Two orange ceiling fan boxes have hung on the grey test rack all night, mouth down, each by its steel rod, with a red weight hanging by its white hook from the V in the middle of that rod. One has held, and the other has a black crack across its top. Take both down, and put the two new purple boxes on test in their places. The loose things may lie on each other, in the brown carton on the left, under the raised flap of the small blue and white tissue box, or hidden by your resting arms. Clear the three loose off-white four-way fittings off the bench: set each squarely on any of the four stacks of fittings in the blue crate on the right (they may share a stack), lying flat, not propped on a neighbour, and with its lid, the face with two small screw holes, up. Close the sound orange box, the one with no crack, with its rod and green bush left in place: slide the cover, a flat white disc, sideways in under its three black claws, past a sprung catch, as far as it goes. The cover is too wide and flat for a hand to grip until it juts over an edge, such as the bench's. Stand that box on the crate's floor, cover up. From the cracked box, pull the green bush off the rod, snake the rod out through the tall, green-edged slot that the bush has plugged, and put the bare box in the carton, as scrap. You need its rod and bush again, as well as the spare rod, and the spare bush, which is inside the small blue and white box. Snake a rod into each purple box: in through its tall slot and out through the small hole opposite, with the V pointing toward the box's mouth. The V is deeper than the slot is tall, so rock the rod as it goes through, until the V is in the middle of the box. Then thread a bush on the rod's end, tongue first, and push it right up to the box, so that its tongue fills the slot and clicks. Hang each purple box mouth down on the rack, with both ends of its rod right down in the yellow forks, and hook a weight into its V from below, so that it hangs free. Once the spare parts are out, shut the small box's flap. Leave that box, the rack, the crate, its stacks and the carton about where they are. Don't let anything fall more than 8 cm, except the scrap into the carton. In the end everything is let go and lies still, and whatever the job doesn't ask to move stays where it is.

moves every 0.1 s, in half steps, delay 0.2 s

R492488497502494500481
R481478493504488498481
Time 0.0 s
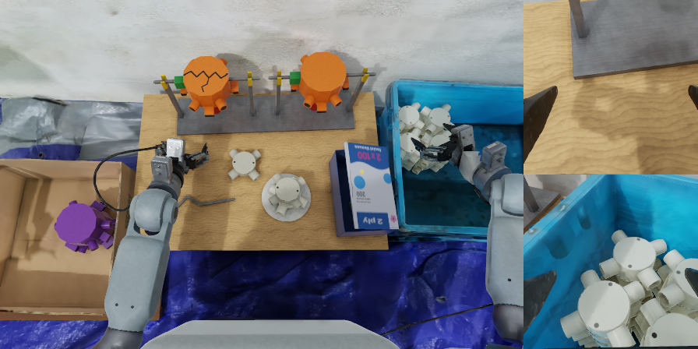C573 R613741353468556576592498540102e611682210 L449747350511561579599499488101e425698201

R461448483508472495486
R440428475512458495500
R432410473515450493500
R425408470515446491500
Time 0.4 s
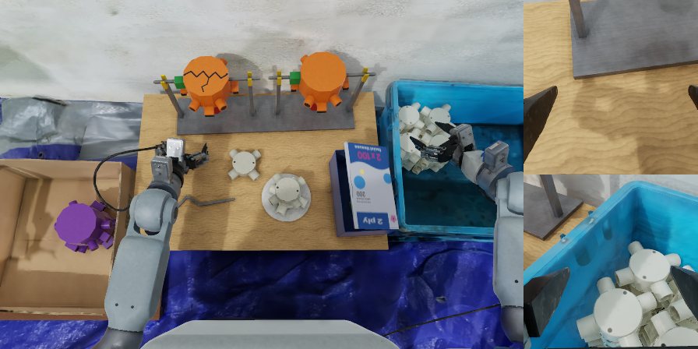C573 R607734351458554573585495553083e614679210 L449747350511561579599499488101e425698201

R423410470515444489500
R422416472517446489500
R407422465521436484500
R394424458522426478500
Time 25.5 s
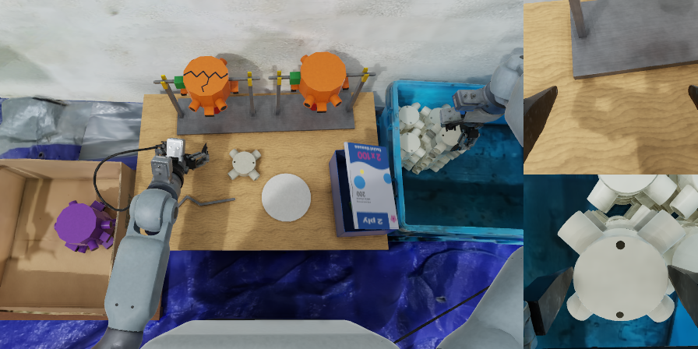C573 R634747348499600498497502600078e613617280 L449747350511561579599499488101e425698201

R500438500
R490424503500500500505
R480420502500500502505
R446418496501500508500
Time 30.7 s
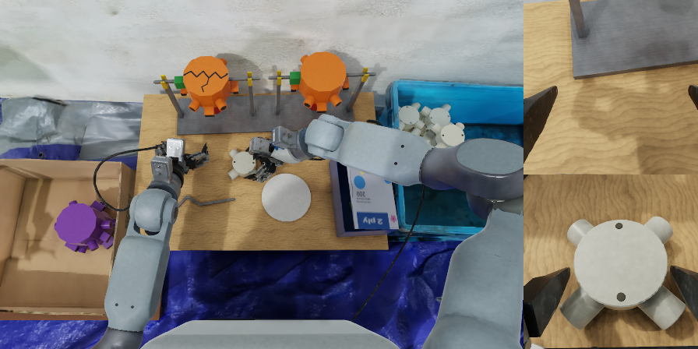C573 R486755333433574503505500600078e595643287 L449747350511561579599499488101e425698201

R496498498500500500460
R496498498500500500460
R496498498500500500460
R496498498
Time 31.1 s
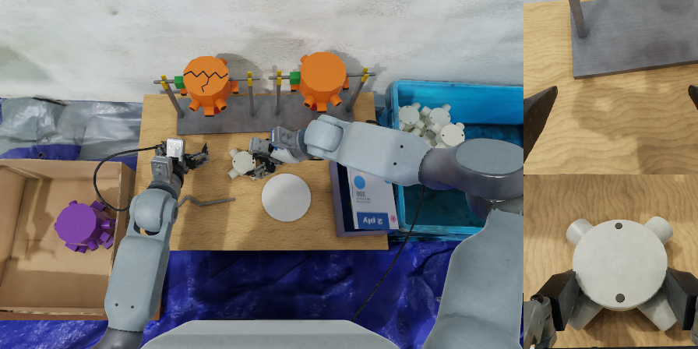C573 R486755333433574504505500600062e594643287 L449747350511561579599499488101e425698201

hold
hold
hold
hold
hold
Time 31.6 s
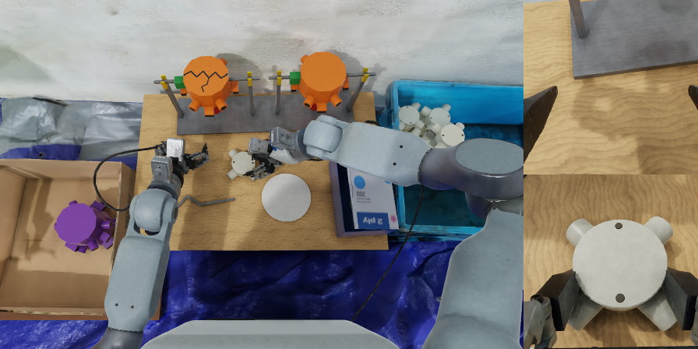C573 R485755333433574504505500600062e594643287 L449747350511561579599499488101e425698201

R500488500
R500476500
R502448502
R502424504
R510408497502502502490
R521404488500506502490
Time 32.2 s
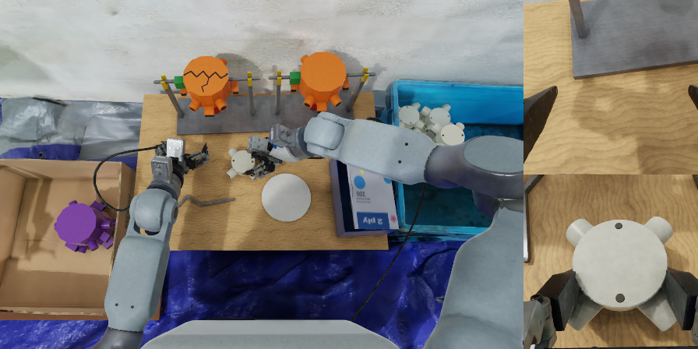C573 R486748332434575503505500600062e597640287 L449747350511561579599499488101e425698201

R550410470500514502490e586468445
R567412459502520502490e602474422
R582420443500524502490
R583422437500524502490
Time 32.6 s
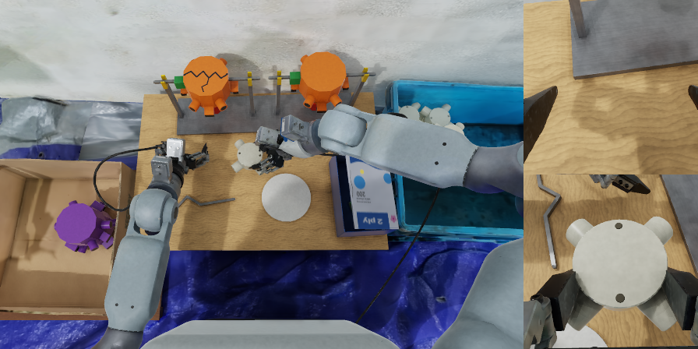C573 R494731330434575509514500599062e610631279 L449747350511561579599499488101e425698201

R590426443500526502490
R590432447500526502490
R597442454500528502490
R603448462502530502490
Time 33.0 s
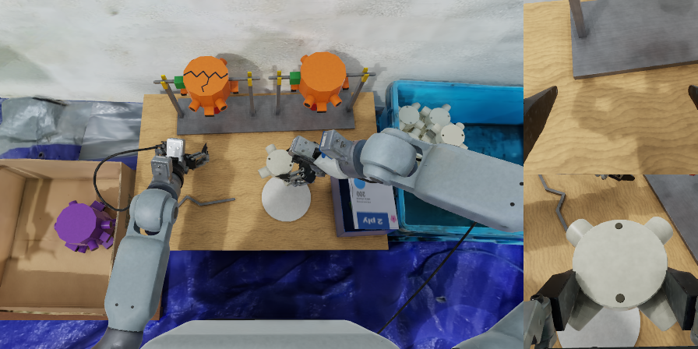C573 R510718320437575520530500595062e628625261 L449747350511561579599499488101e425698201

R616460473502534500490
R623470480500538500490
R630486492500538500490
R633496501500538500490
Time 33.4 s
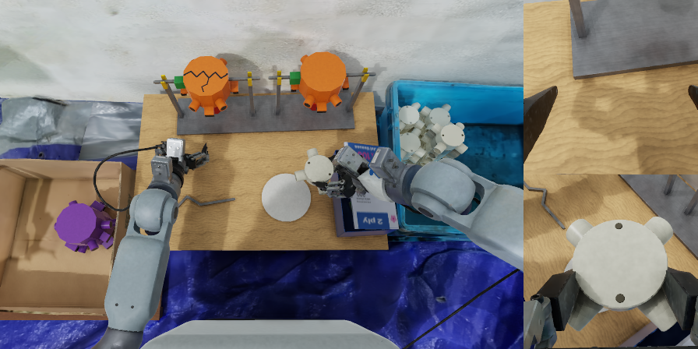C573 R535708312444574536554500584062e640619230 L449747350511561579599499488101e425698201

R631508510500538500490
R629518512500538500490
R632530520500538500490
R634536523500538500490
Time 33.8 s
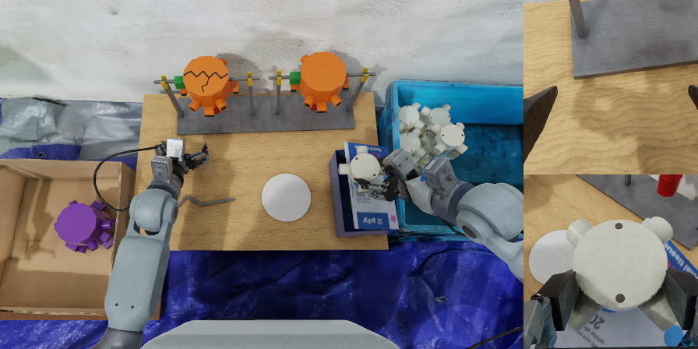C573 R561707313455574550574499567062e642615208 L449747350511561579599499488101e425698201

R637540527498538498490e497482486
R637542527498538498490e500482498
R635540529500538498490
R633540528500536498490
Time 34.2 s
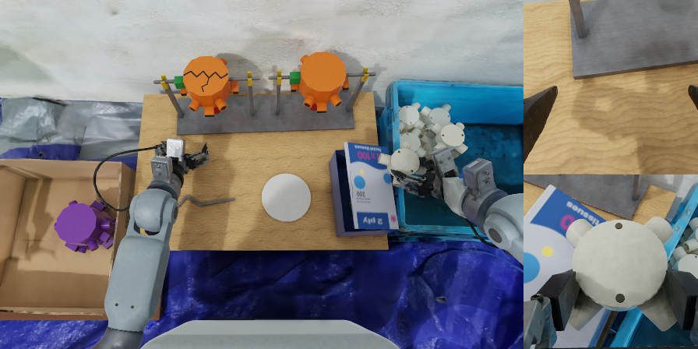C573 R586713319470574560589500545062e641613201 L449747350511561579599499488101e425698201

R631540528500536498490
R630540526498536498490
R624538522498534498490
R616534523500530498490
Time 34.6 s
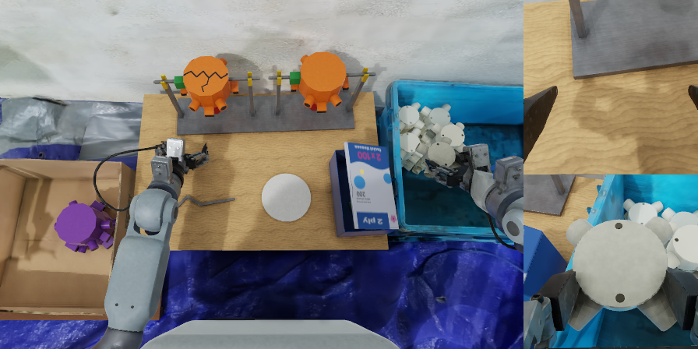C573 R611720325486574566598500521062e641612203 L449747350511561579599499488101e425698201

R583526515500522500490
R557518508500514498490
R528510502500506498490
R512506499
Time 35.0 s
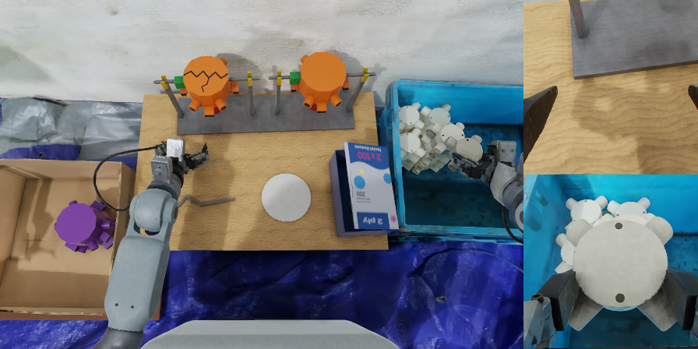C573 R629725329498574567600500503062e642614207 L449747350511561579599499488101e425698201

R506504498
R504504498
R504504498
hold
hold
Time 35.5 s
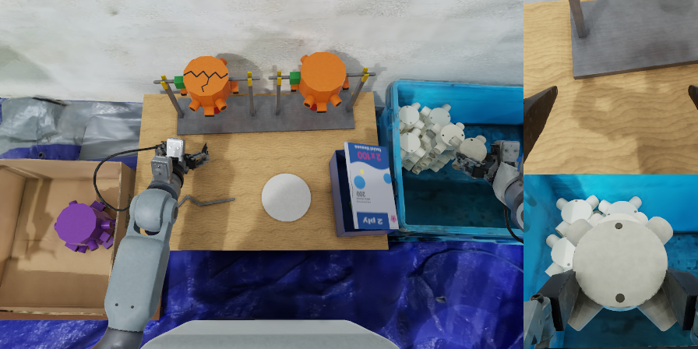C573 R632726330500574567600499501062e642614208 L449747350511561579599499488101e425698201

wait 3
R501502510
R501504518
R501510540
R503514560
R502516578
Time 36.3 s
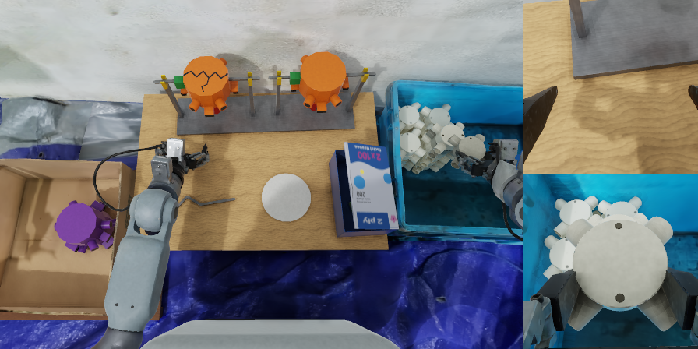C573 R632728332500574567600499501062e642615211 L449747350511561579599499488101e425698201

R507516584
R507526560502502500490
R509538531
R508540505
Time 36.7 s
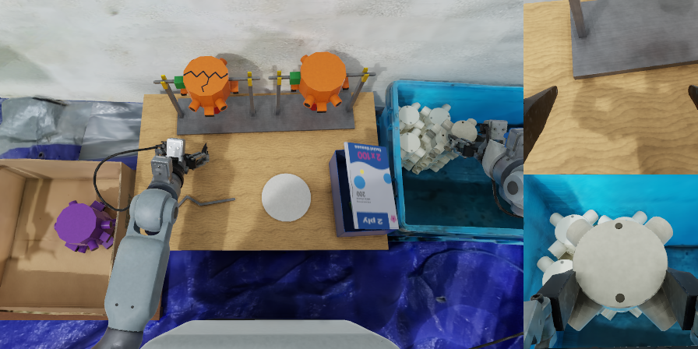C573 R632732346500574567600500501062e641620223 L449747350511561579599499488101e425698201

R506534498
R504516500500500500518
R500506500500500500518
R502500500500500500516
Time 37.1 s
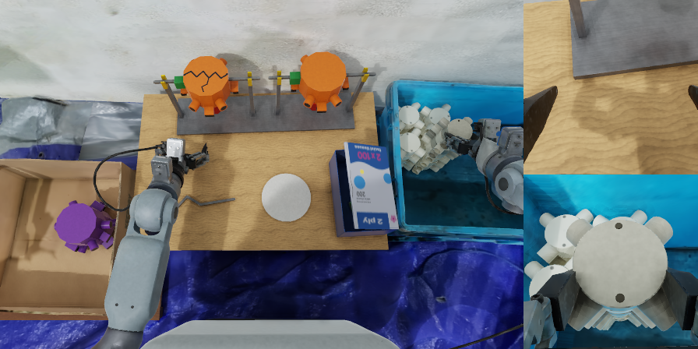C573 R632738349500574568600500500062e641622229 L449747350511561579599499488101e425698201

R500500500500500500505
hold
hold
hold
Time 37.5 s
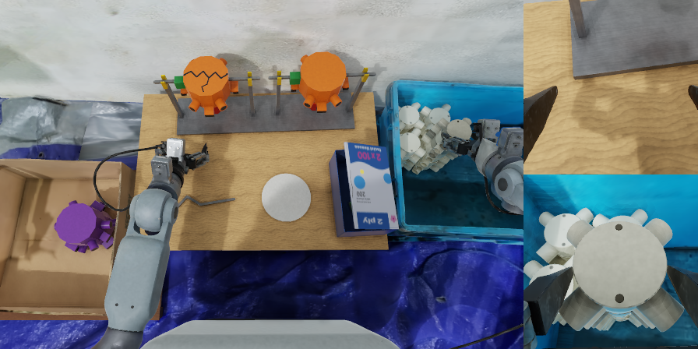C573 R633739349500574568600500500078e641622229 L449747350511561579599499488101e425698201

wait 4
R501488488 L514498503502504500464
R500474476 L526494504504506498464
R501452460 L561488509512514495473
R498436452 L587482515515522493491e471494514
R497442458 L612484515517528491500e468494525
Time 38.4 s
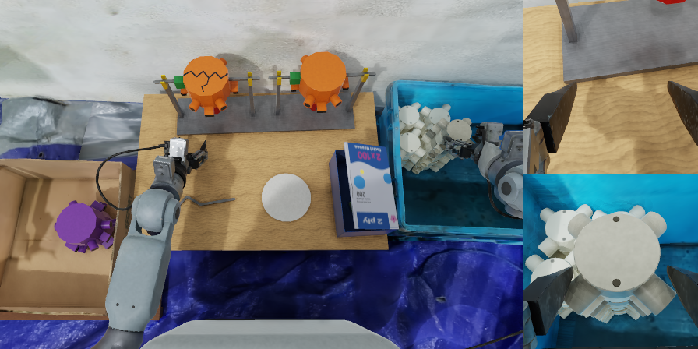C573 R633736345500574567600499500078e641621225 L453746351514558580599498484070e425698201

R494454470 L618480519519528492500
R491474487 L626482516519530490500
R496488498 L626480516519530490500
R498494502 L622480518519528490500
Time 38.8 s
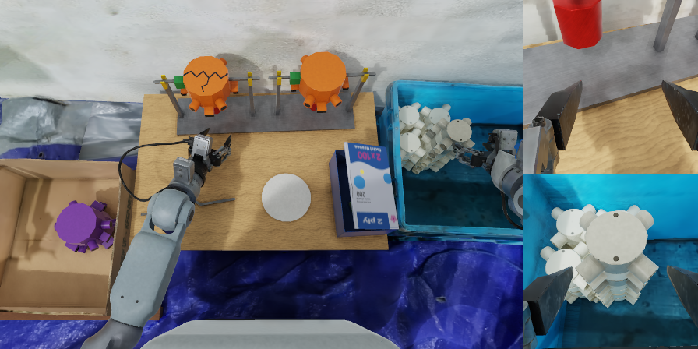C573 R633727337500574567600500500078e642616214 L475741354533545583594495466066e422698206

R500494502 L626480518519528488500
R500494502 L622482518519528490500e509504565
R502496502 L620484519519530490500e510500573
L610486515519528492500
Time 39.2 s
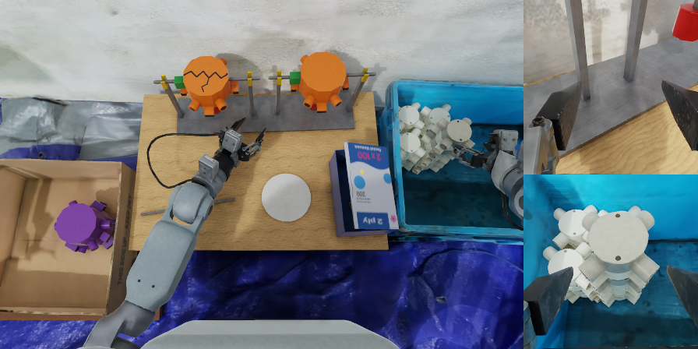C573 R632726336500574568600500500078e642616213 L500735357553529580584494447066e425699215

L598488516515522493500
L571494510510516495500
L543496509506510498500e501494542
L516502505e490494525
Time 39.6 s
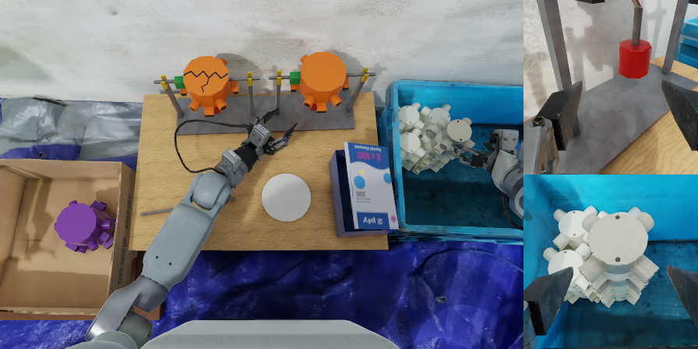C573 R633726337500574568600500500078e642616213 L521731359568516572573497432066e429700227

L506504502
hold
hold
hold
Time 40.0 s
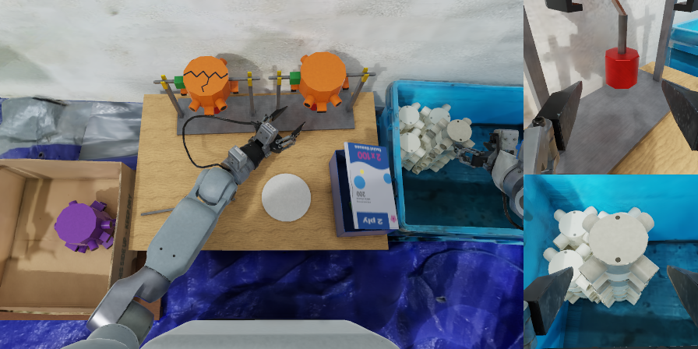C573 R633726337500574568600500500078e642616213 L525731360570514570571498429066e429699231

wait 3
L504502504
L511502507498500502500
L528504520496502504500
L540506529494502506500e512492547
L545508535e517488557
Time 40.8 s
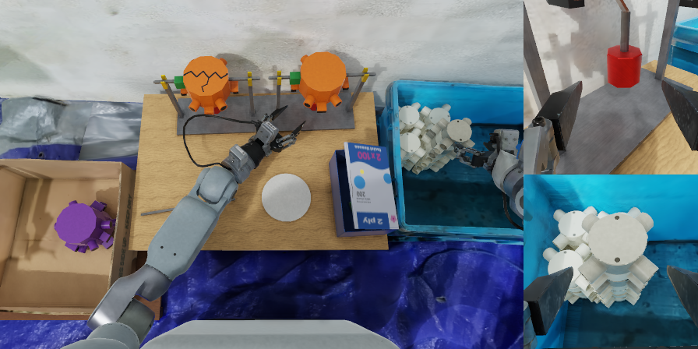C573 R633726337500574568600500500078e642616213 L526732361570515570571498430066e430699233

L545510535
L539512533
L533510532
L528510528e515486543
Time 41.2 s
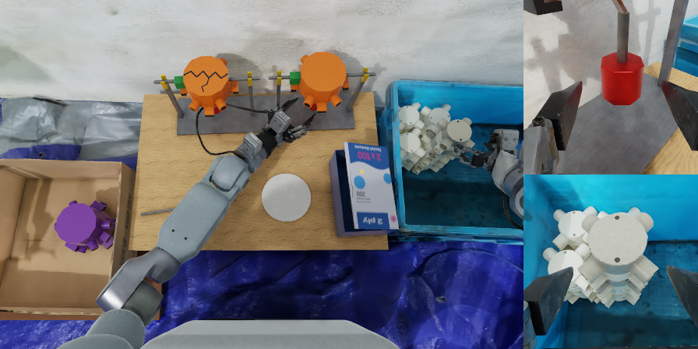C573 R633726337500574568600500500078e642616213 L534733368570518569571498429066e434697242

L528510524e509484543
L521508516
L515506513
L510502505500500500460
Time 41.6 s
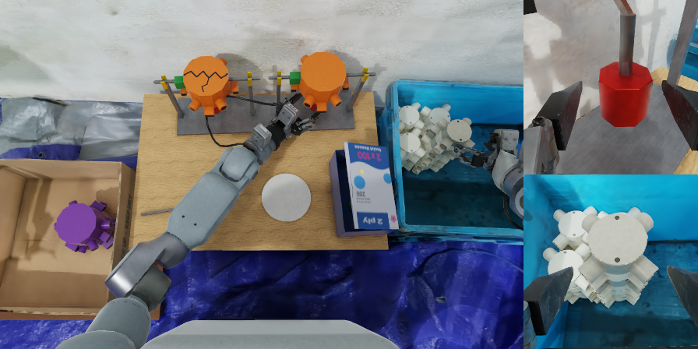C573 R633726337500574568600500500078e642616213 L539735374570518569571498429066e438695250

L506500502500502500460e497496508
L504500498500502500460e494496506
L500500500500500502460
L502500500500500500460
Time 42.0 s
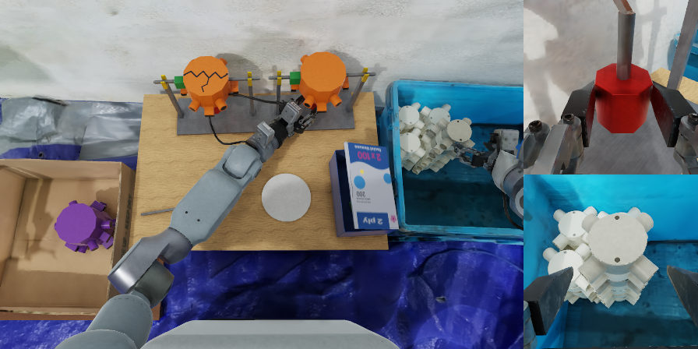C573 R633726337500574568600500500078e642616213 L540735375570518569570498429042e439694252

L502500498500500500460
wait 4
L500494500
L500490500
L502480500
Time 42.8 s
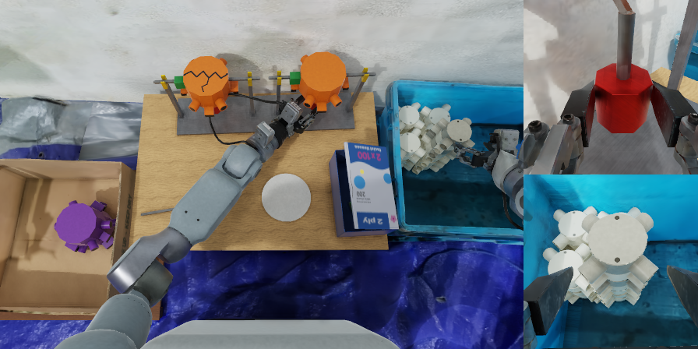C573 R633726337500574568600500500078e642616213 L540735375570519569571499429042e438694252

L502470502e477490512
L502466502e475488516
L504464506
L508468505
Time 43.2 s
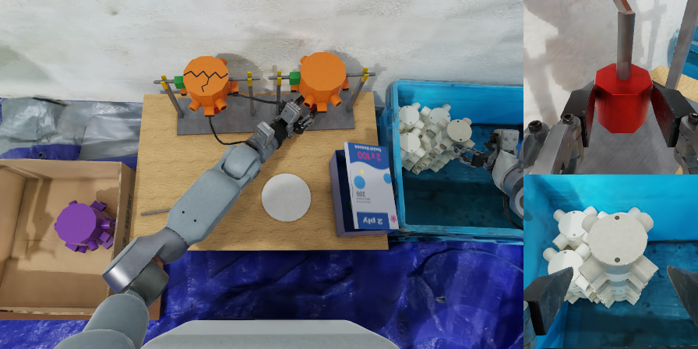C573 R633726337500574568600500500078e642616213 L540735374569521569571498430042e436693252

L506474506
L503478512
L503480518
L502482528
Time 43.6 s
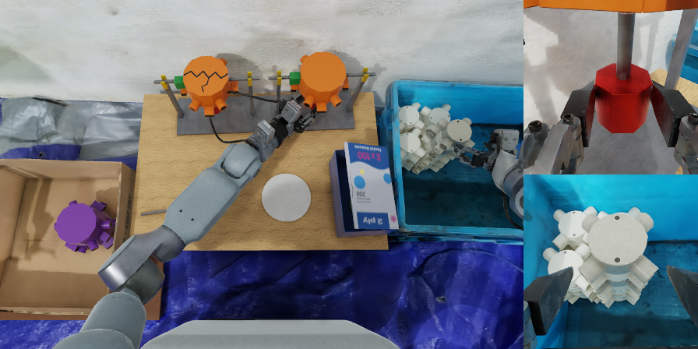C573 R633726337500574568600500500078e642616213 L540733374570520569571499429042e434693254

L505480534e503482536
L505478532e501480536
L502480526
L501484516
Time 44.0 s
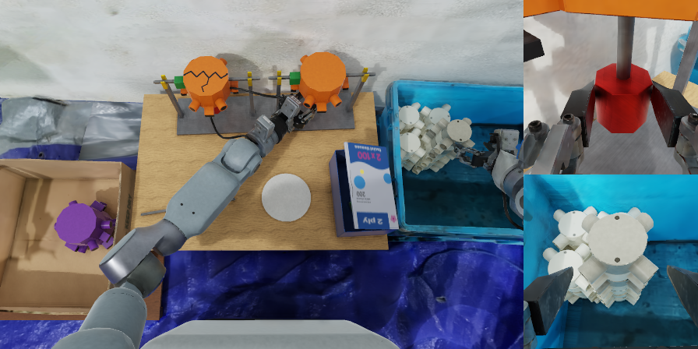C573 R633726337500574568600500500078e642616213 L540733378570520569571498429042e435691257

L505484510
L508478505
L508478505
L506478506
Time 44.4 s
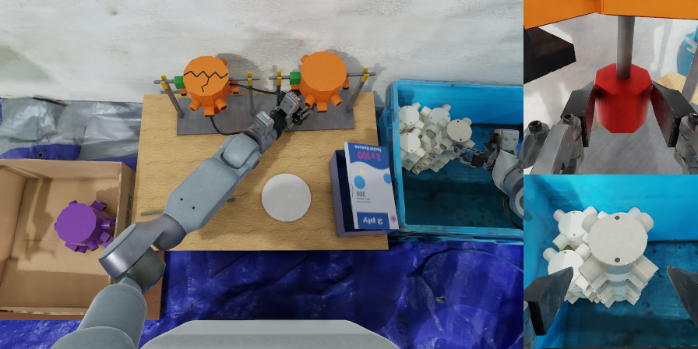C573 R633726337500574568600500500078e642616213 L539733380569521569571499429042e435690259

L506478506
L506482504
L504488502
L502492502
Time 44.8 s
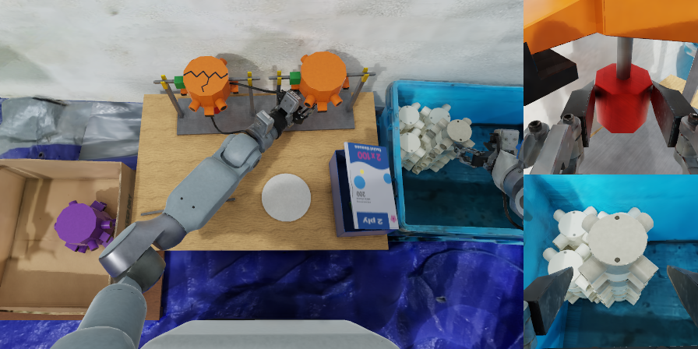C573 R633726337500574568600500500078e642616213 L540732380569520569571499429042e435690259

L500496502
hold
hold
hold
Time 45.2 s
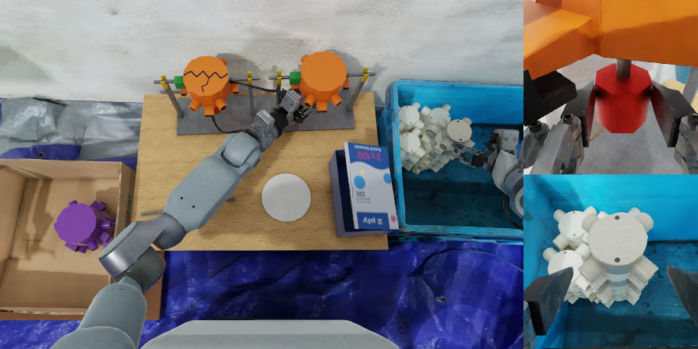C573 R633726337500574568600500500078e642616213 L540731380570519569571499429042e435689260

hold
L500510500
L500520500
L498542500
L494558500
L494566498e519494515
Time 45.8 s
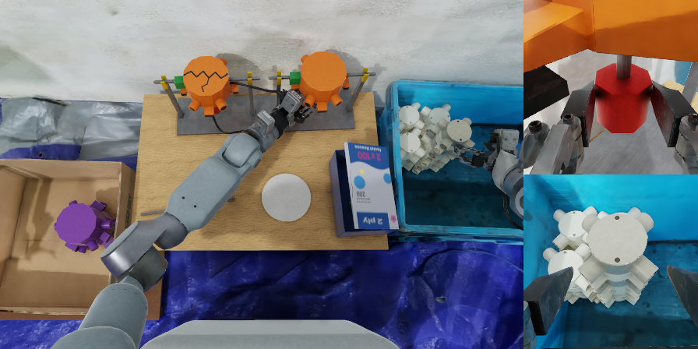C573 R633726337500574568600500500078e642616213 L541732381570518569570498429042e437689260

L494568498e520492519
L493554491
L494540480
L495524468
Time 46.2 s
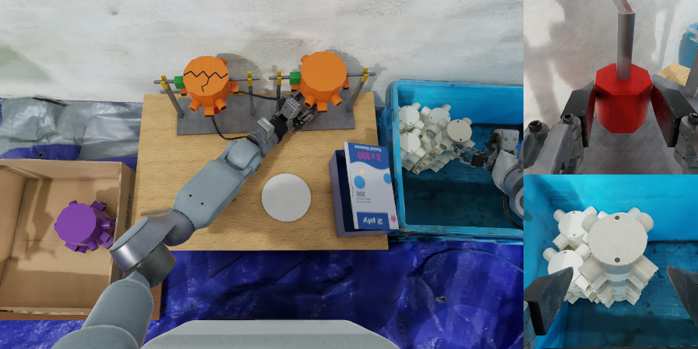C573 R633726337500574568600500500078e642616213 L541742380570518569570498429042e440689262

L495520460
L499514458
L500510456
L499514466e477502492
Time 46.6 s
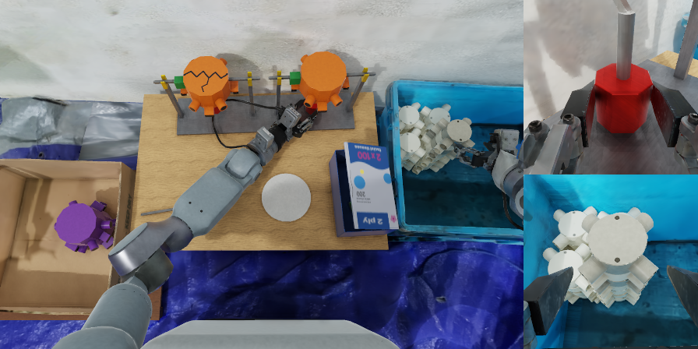C573 R633726337500574568600500500078e642616213 L540745375570518569571499429042e439690259

L498520476e484496501
L497516490500500504524
L496508498500500502524
L494506500498500502521
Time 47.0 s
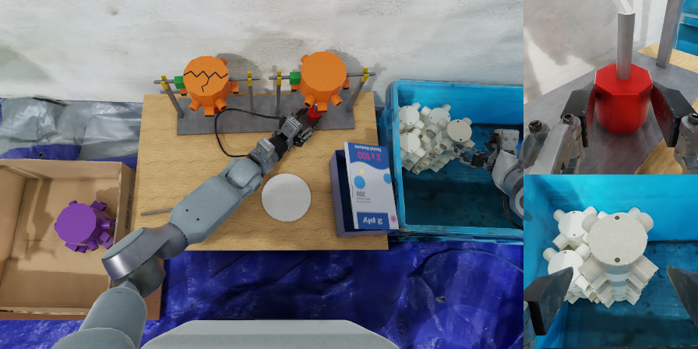C573 R633726337500574568600500500078e642616213 L541747369570518569571498429043e435691257

L492520495496500504507
L491524493
L490524495
L492522495
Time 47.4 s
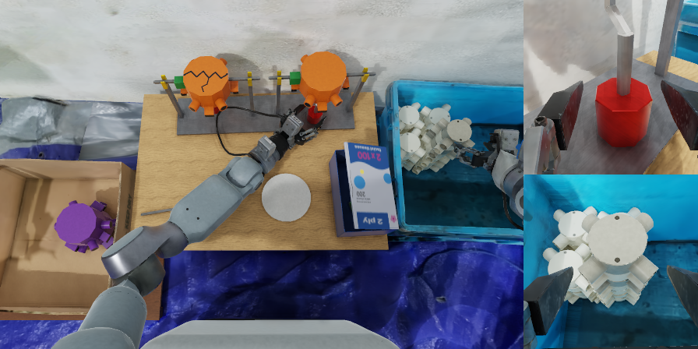C573 R633726337500574568600500500078e642616213 L542744370570517569570498429064e435691257

L494514496
L496510498
L498504500
hold
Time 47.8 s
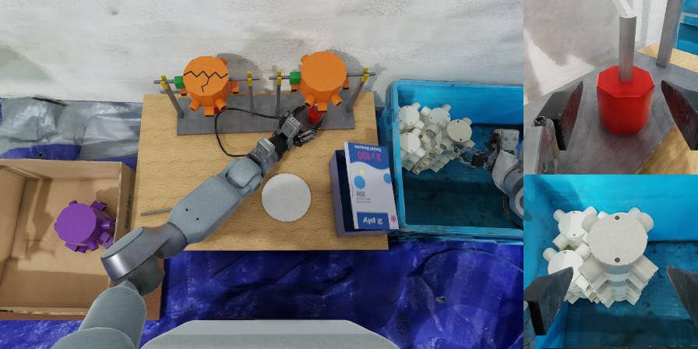C573 R633726337500574568600500500078e642616213 L540747369570519569570499429065e435691257

hold
hold
L493498493
L487496487
L474492470
